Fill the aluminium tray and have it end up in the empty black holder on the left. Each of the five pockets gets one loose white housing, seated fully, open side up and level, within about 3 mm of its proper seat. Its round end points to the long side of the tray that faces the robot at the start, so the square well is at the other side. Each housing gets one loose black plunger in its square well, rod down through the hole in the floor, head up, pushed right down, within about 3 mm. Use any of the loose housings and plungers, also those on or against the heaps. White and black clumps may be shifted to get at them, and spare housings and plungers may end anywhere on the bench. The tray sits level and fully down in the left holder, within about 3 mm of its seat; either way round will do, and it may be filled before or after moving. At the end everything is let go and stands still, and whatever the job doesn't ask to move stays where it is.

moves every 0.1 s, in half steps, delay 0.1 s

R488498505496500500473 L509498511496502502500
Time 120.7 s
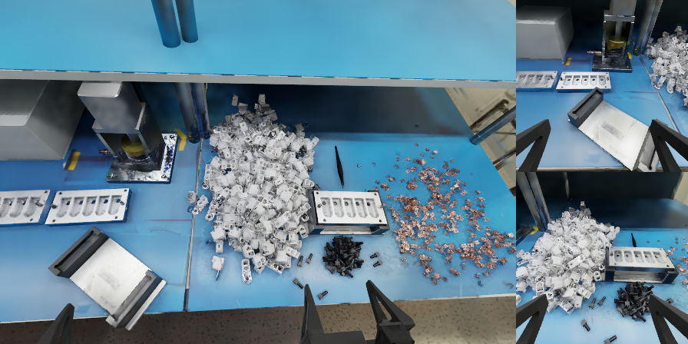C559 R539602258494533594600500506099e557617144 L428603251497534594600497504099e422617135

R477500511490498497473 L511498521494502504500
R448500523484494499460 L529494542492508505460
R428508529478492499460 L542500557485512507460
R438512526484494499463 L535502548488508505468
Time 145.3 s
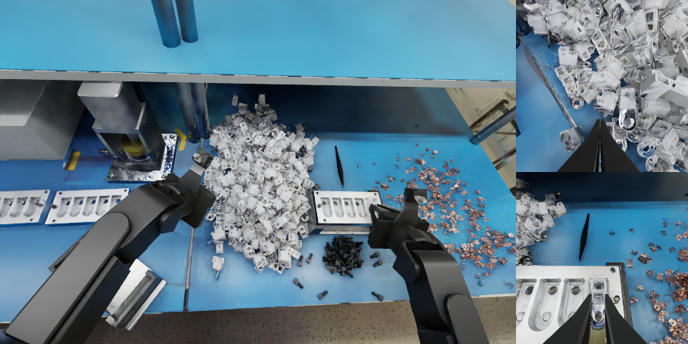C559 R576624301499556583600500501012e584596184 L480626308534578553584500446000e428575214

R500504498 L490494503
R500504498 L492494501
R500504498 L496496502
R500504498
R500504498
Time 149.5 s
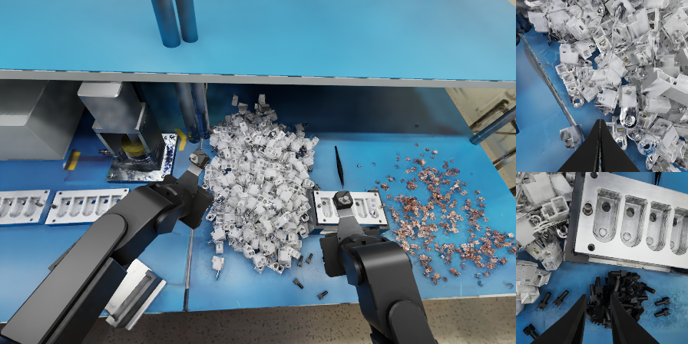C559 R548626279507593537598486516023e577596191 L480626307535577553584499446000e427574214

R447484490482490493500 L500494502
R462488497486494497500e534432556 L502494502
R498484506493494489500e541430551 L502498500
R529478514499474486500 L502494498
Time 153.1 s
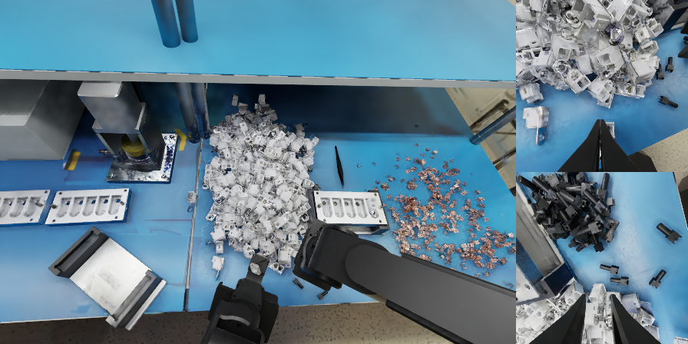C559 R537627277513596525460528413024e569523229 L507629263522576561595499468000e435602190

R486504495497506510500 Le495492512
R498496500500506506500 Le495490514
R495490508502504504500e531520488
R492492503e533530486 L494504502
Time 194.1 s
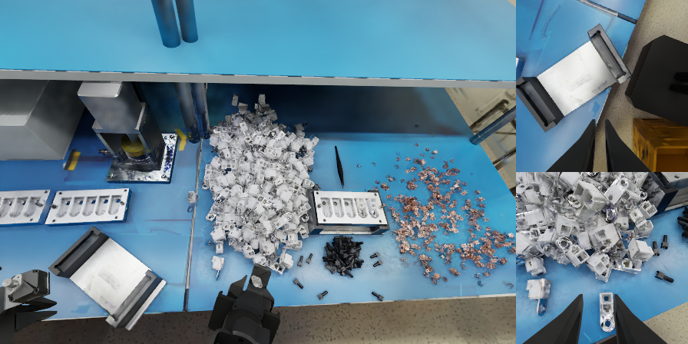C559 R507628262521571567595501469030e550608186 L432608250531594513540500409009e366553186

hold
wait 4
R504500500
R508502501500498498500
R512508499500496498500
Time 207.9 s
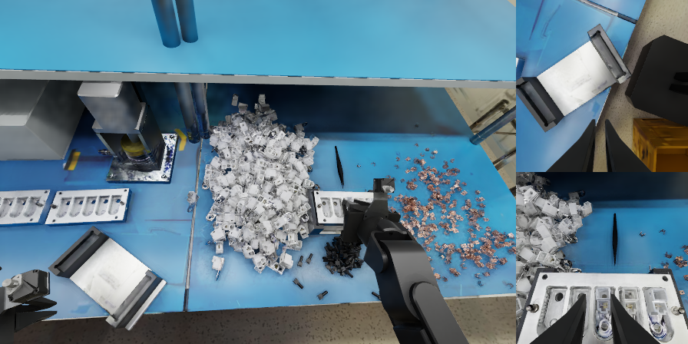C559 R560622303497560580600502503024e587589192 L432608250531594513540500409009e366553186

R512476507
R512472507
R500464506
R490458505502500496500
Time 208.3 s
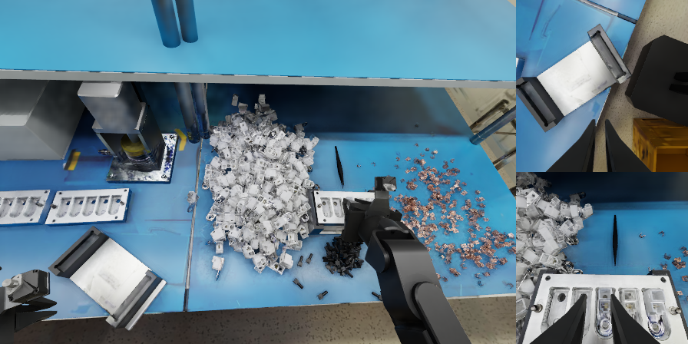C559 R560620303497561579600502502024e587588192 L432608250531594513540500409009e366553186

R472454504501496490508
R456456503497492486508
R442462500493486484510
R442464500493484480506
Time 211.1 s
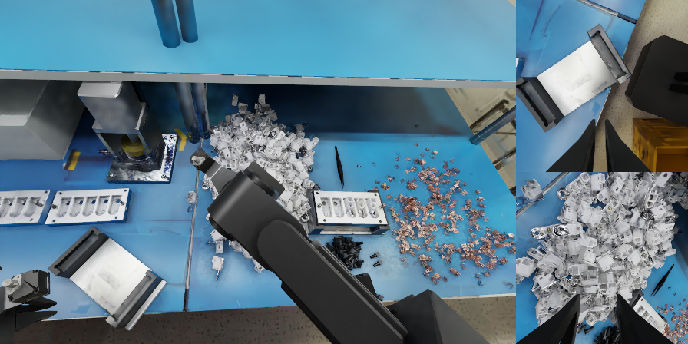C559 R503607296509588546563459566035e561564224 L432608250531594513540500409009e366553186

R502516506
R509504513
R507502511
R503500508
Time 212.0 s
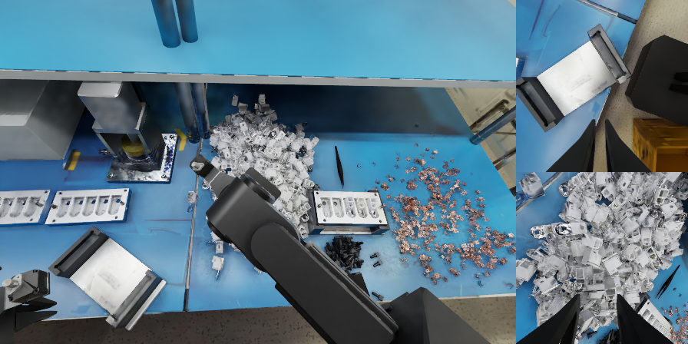C559 R504609297511588545562459566036e560562225 L432608250531594513540500409009e366553186

hold
hold
hold
hold
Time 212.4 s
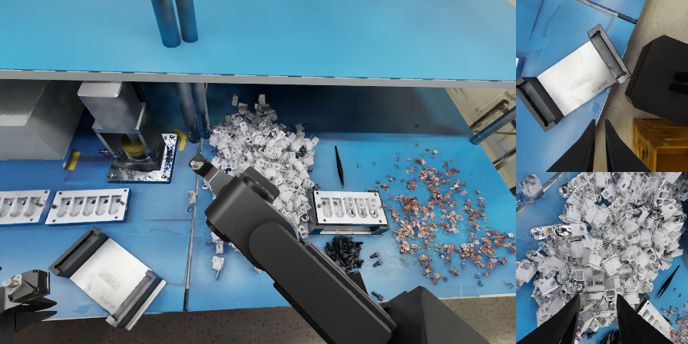C559 R503609297510588545562459566036e560562225 L432608250531594513540500409009e366553186

hold
R500502500
R500504500
R500510500
R498516500
R498520498e496494504
R498522498498498500500e496492504
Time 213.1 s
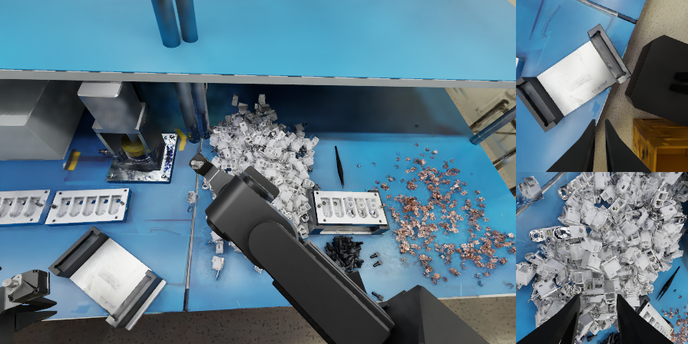C559 R503611297510588546563459566036e559562225 L432608250531594513540500409009e366553186

R502514498
R508504503
R504502500
R504502500
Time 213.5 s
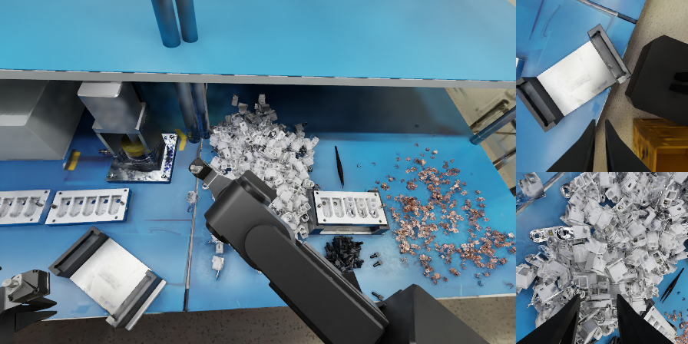C559 R502613297510588546562459567036e559562226 L432608250531594513540500409009e366553186

R504502500
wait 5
R504504498
R506506498
R504508498
R506510498
R506514498
R504514498
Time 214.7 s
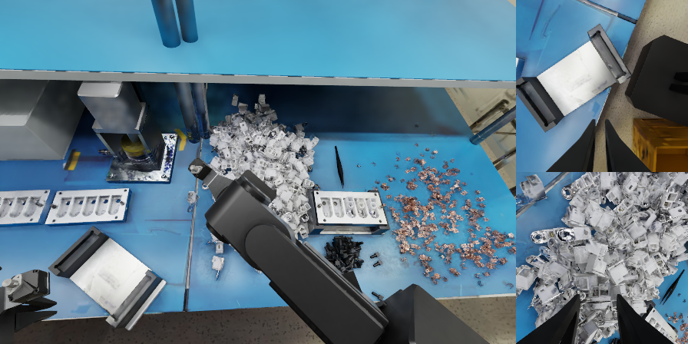C559 R502613297509588546562459567036e559561226 L432608250531594513540500409009e366553186

R506518500e496492504
R506520500e496492504
R512514503
R510510505
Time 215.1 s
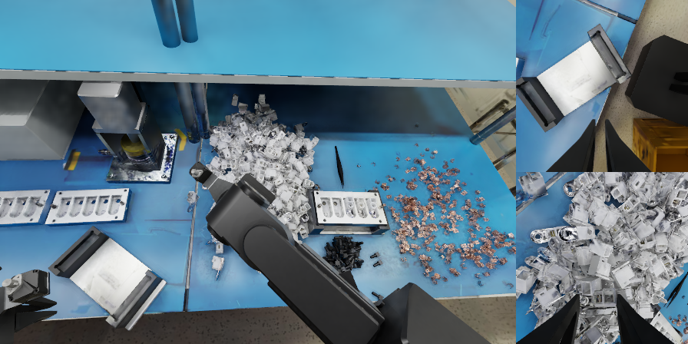C559 R502616297509589545561459568036e558561226 L432608250531594513540500409009e366553186

R508510503
R506508502
R504506500
R504506498
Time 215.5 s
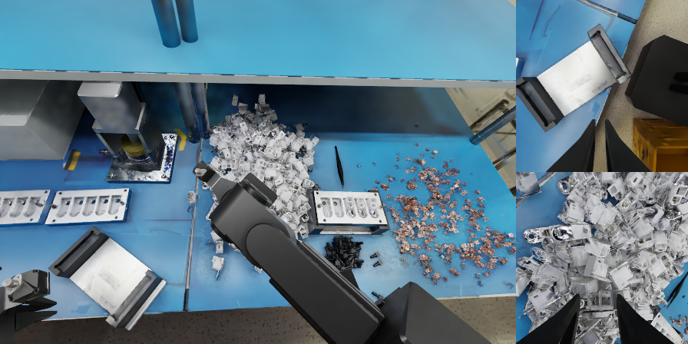C559 R503617298509589546562459567036e558561226 L432608250531594513540500409009e366553186

R504504498498502498477
R502504498498502498477
R504506498500500498487
R504510496498500498490
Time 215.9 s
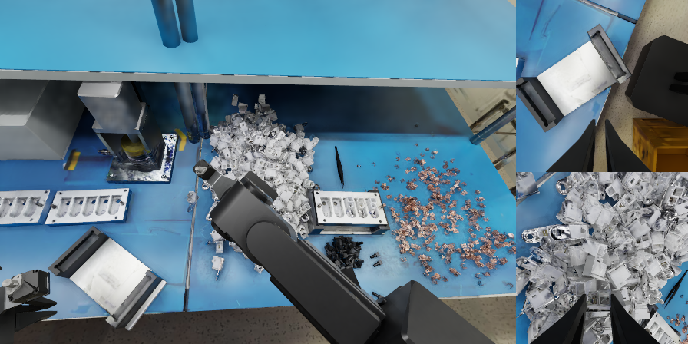C559 R504616299510588546562459567023e558560226 L432608250531594513540500409009e366553186

R502510496498500500490
R502508496498502500490
R502504496
R500498494
R499486492
R491474489
R489470491
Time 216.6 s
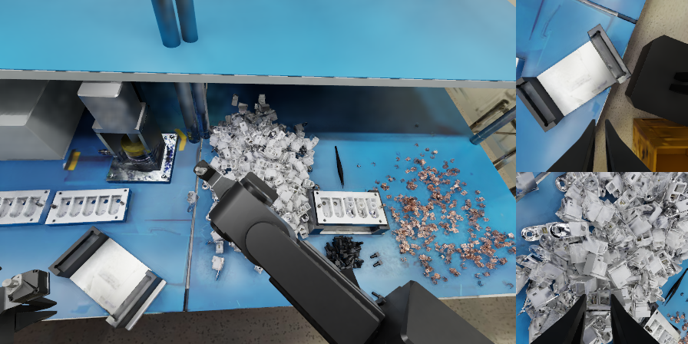C559 R504616297512589544562459567023e558560226 L432608250531594513540500409009e366553186

R486466497
R490470501504496504490e508478507
R492474501504498504490e508480507
R498472506506496500490
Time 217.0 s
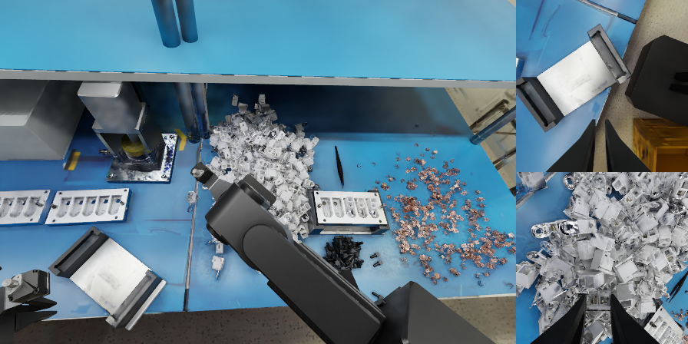C559 R503616296512590543562460567023e558560227 L432608250531594513540500409009e366553186

R494472506506496502490
R494474506
R494476504
R494480504
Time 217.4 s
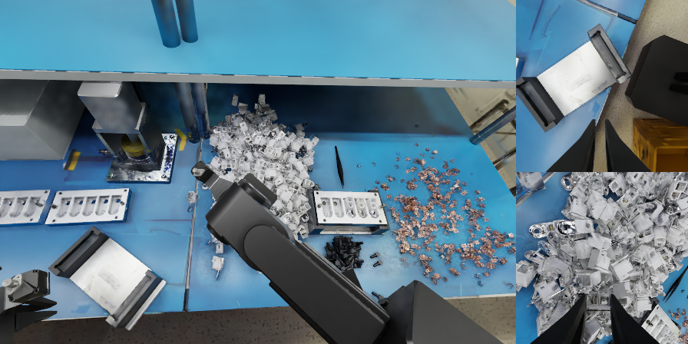C559 R503614296511589544562459567023e559558227 L432608250531594513540500409009e366553186

R496490502
R500496502
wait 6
R500492498
R500486498
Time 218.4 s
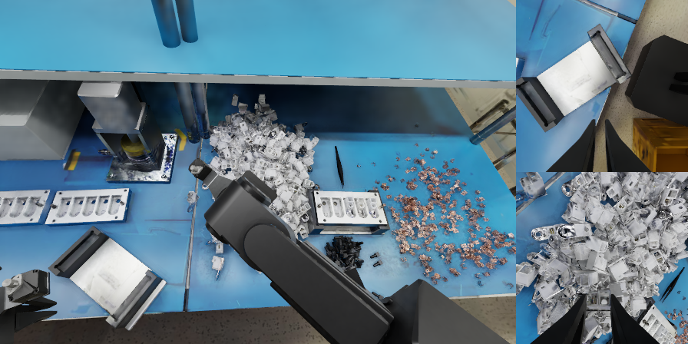C559 R502612296510589545562459567023e560558227 L432608250531594513540500409009e366553186

R503476490
R503470480500498504490
R502474466497492514490
R503478458497488522490e561494482
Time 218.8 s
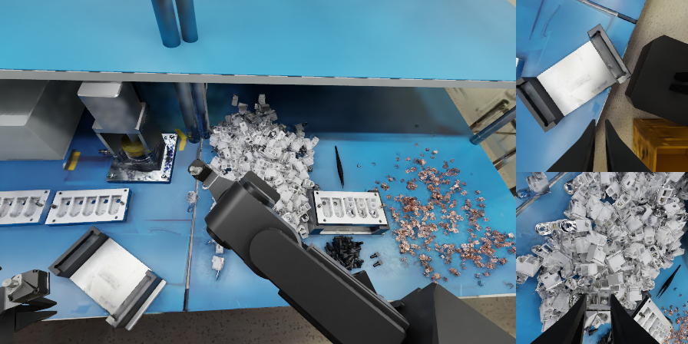C559 R503607293507589545561461569023e565557226 L432608250531594513540500409009e366553186

R507490452498484528490e570502473
R509504449498482526490
R506522442494480528490
R502524444496480532490
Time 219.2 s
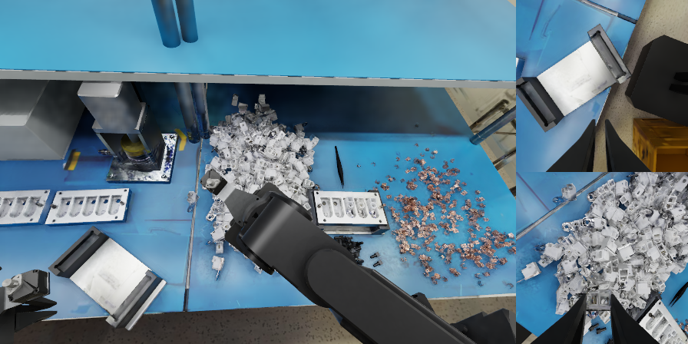C559 R505606286486589544559472576023e577557221 L432608250531594513540500409009e366553186

R509522451498484532490
R513524453498484530490
R509528453498484530490
R511530455498486530490
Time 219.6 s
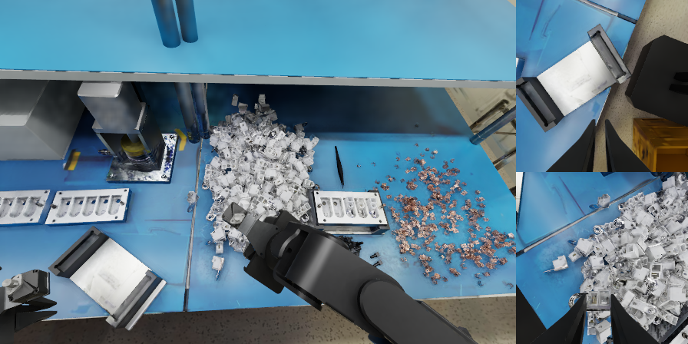C559 R505610276457581540551485585023e589562212 L432608250531594513540500409009e366553186

R511532457500486530490
R513536461500486530490
R513540463502486530490
R518544471502490528490
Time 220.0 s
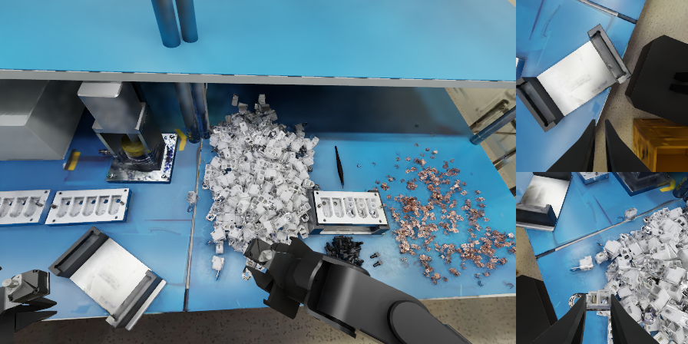C559 R504614266433566533540494592023e596565204 L432608250531594513540500409009e366553186

R528556478500494524490
R529558482502494524490
R527558488501496520490
R526556494499500514490e495532480
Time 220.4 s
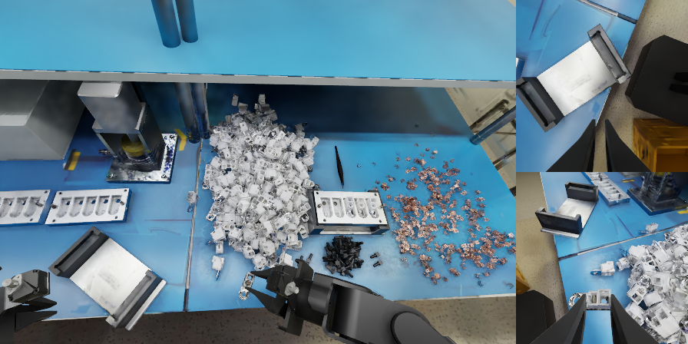C559 R505621260418549528531498595023e598569199 L432608250531594513540500409009e366553186

R522548499499502508490e493530484
R512534501498504506490
R504528502
R498526502498502504490
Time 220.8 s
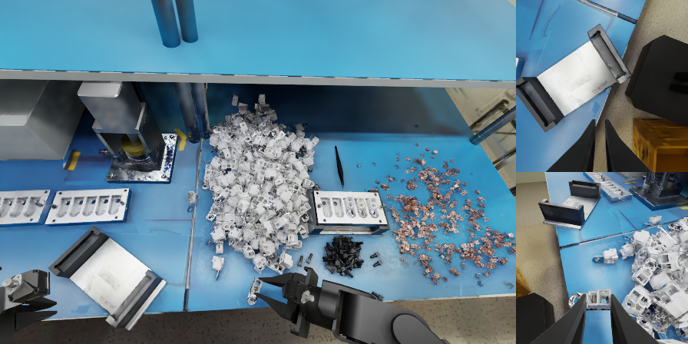C559 R509626259416546529531498595023e598572196 L432608250531594513540500409009e366553186

R498530500
R498534498
R496532496498500502490
R494530496
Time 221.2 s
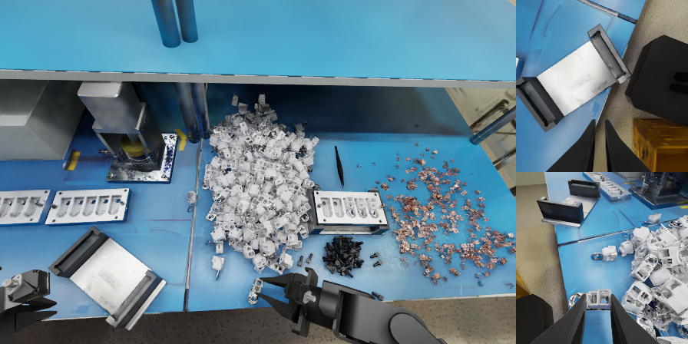C559 R509628259415543528531498595023e598573196 L432608250531594513540500409009e366553186

R494530498
R494526498
R494522498
R494520496
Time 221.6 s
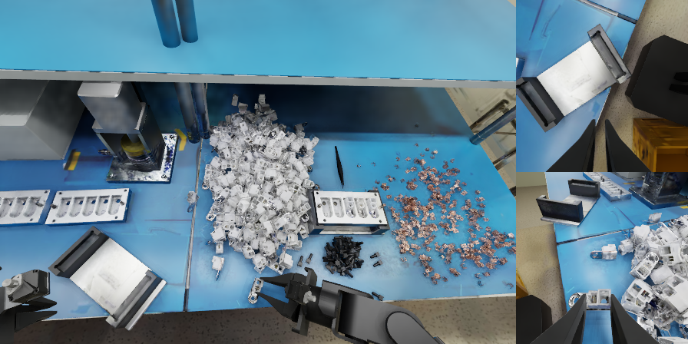C559 R510629260415543529531498595023e597574196 L432608250531594513540500409009e366553186

R492518495
R492518495
R496514496
R500508498
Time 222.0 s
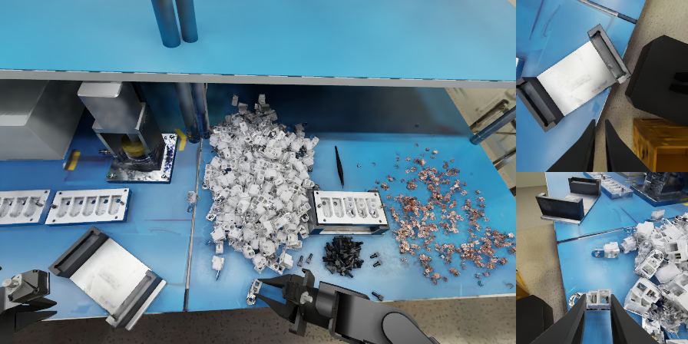C559 R509631259415544528531499595023e596575196 L432608250531594513540500409009e366553186

R502504500
hold
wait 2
R498504500
R498506500
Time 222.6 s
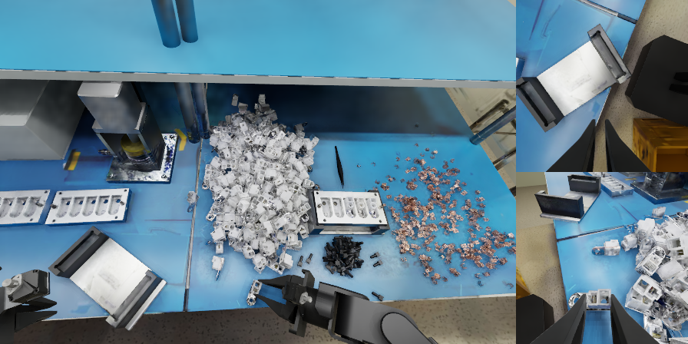C559 R509632259415544528531499595023e596575196 L432608250531594513540500409009e366553186

R498510500
R500514500
R500516500
R500516498
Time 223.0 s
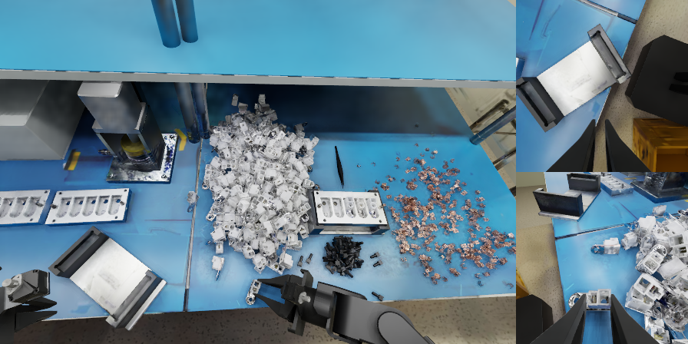C559 R509633259415544529531499595023e595576197 L432608250531594513540500409009e366553186

R500512498
R500510496
R498506496
R498506496
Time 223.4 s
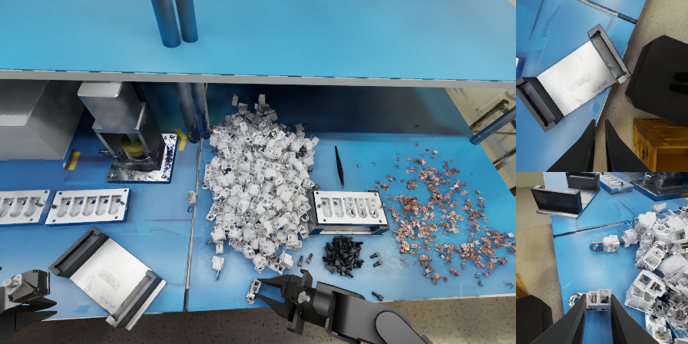C559 R509635260415543529532499595023e595576197 L432608250531594513540500409009e366553186

R498506496498500500517
R498506496498500500517
R498506496498500500512
hold
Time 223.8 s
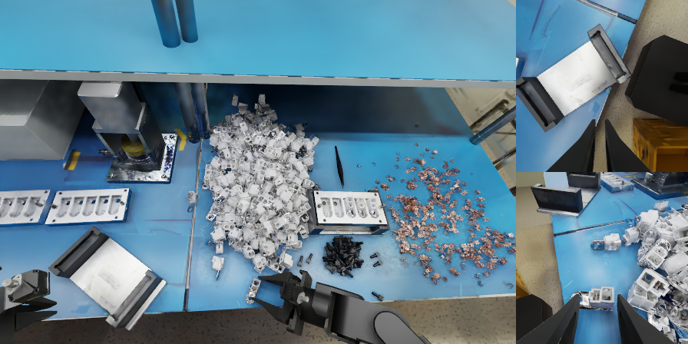C559 R509636259415544528531500595038e595576197 L432608250531594513540500409009e366553186

hold
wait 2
R500494500
R500488502
R500474500
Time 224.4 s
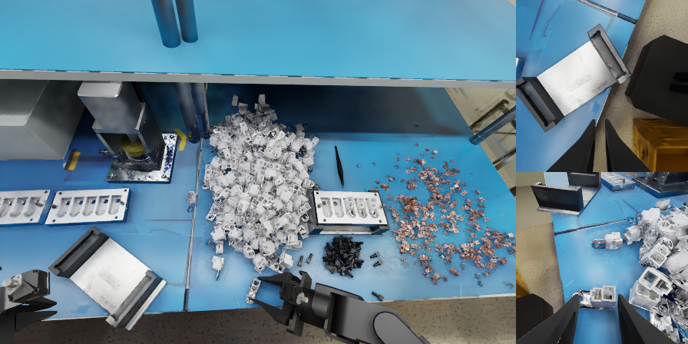C559 R509636259415544528532500595038e595576197 L432608250531594513540500409009e366553186

R500462502
R494456502498506498493
R504458504493514491493
R506460502489518489500
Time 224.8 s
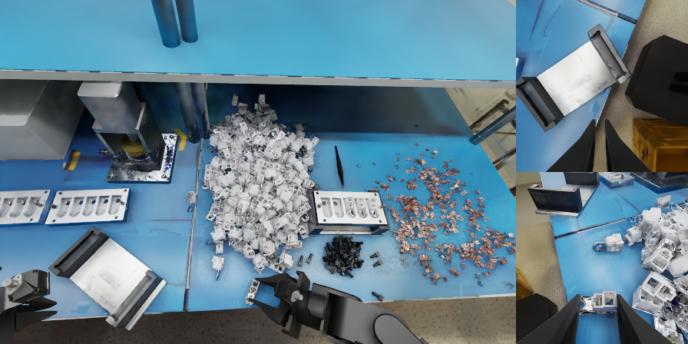C559 R508633259419550530537505593031e595576196 L432608250531594513540500409009e366553186

R504468498487522489500
R498472494487522491500
R498470494487524491500
R500468498489526491500
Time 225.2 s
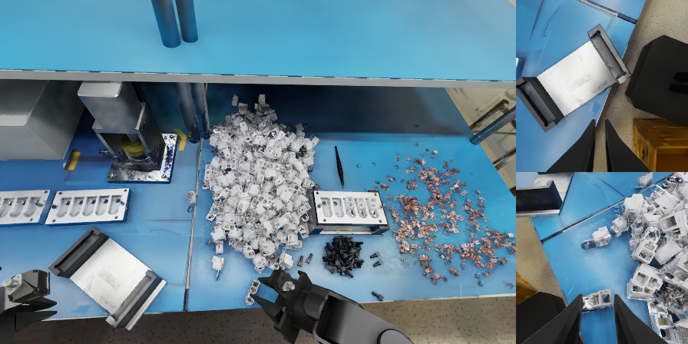C559 R509633259432564537556511582031e597577194 L432608250531594513540500409009e366553186

R496466496491526491500
R492468495492526493500
R486468495492526495500e487526487
R480468495492528495500e479534491
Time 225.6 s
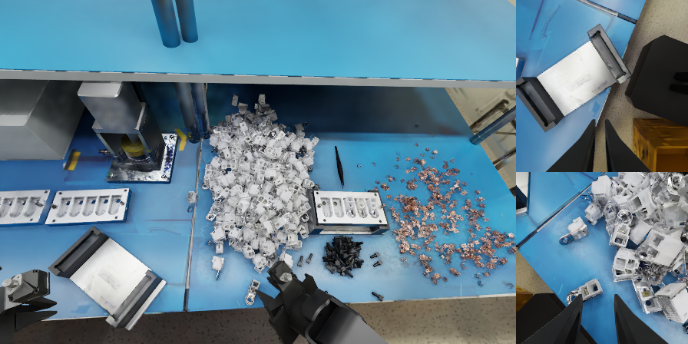C559 R513632260450575544575512565031e596580192 L432608250531594513540500409009e366553186

R474466496496528498500
R478466497500528498500
R484468499500530496500
R480472495500528498500
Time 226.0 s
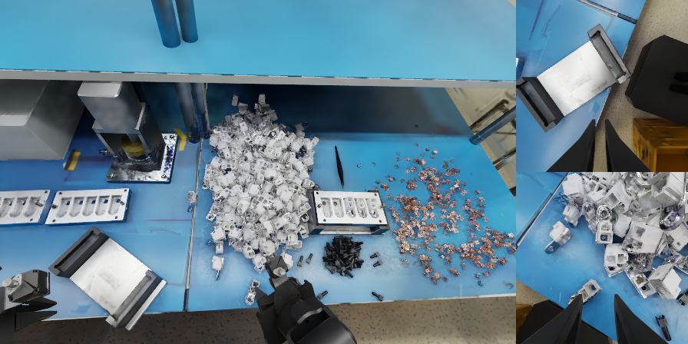C559 R512630260465579550588509546031e591585192 L432608250531594513540500409009e366553186

R480470499502528498500
R482476495502530498500
R480480493504530498500
R479482491504528498500
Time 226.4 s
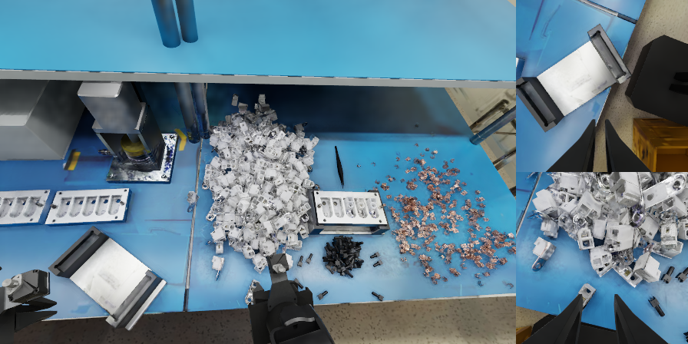C559 R513627260486580558598504518031e582590194 L432608250531594513540500409009e366553186

R480482493506528498500
R482482497508528497500
R486484503510530497500
R491484509512530497500e445516514
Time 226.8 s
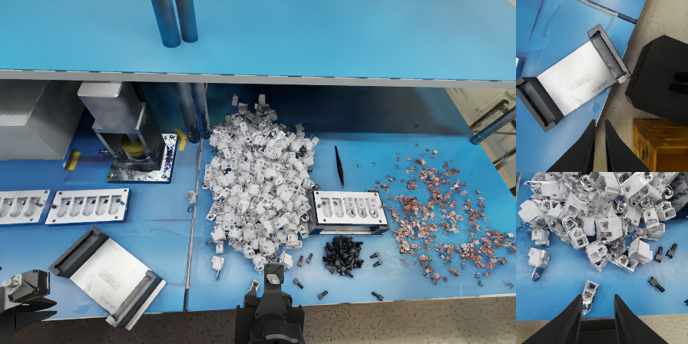C559 R511625258502578563600502494031e572594197 L432608250531594513540500409009e366553186

R495488508512532495500e445518508
R496496504510530499500
R494504502508526497500
R500508504506516496500
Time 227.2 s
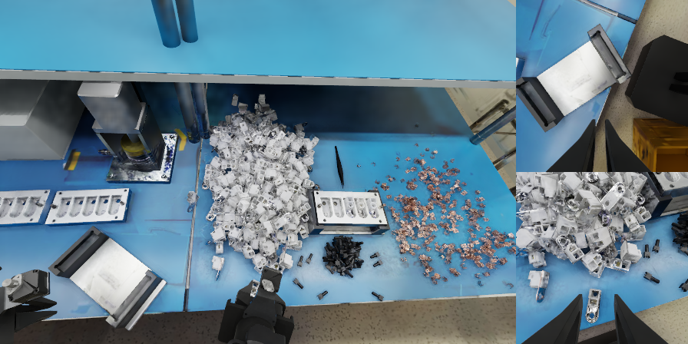C559 R511624258519572567596501471031e562597197 L432608250531594513540500409009e366553186

R493512510502506498500e472534468
R500510506e473542454
R504516496498508506500
R508512501
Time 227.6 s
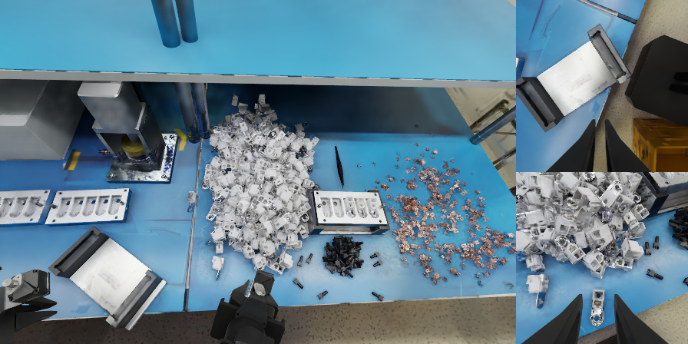C559 R508627258521571567596500470031e557602193 L432608250531594513540500409009e366553186

R509506509
R506504506e482522469
R504504502e484522469
R506506496498508504500
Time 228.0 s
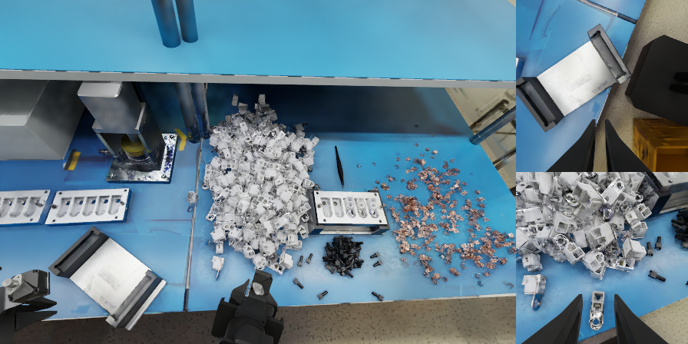C559 R508628259521570568595500470031e556604190 L432608250531594513540500409009e366553186

R510498505
R507494509
R505492508
R506494506
